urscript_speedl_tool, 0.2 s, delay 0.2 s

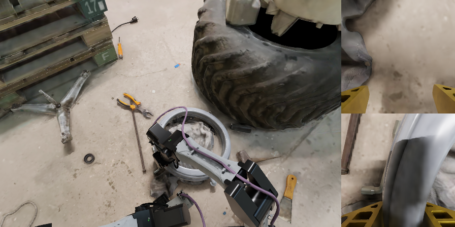R -32 773 222, -19 98 8, 79 11 61, 33. L 0 782 34, 30 92 25, 58 4 -81, 66. Camera 839, -1 87 50, 100 1 0

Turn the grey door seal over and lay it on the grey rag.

speedl(in_tool([0.001, 0.000, -0.003, 0.01, 0.00, -0.01]), a=5) # right
rq_move(114) # right
speedl(in_tool([-0.049, -0.034, -0.135, -0.10, 0.05, 0.17]), a=5) # left
rq_move(80) # left
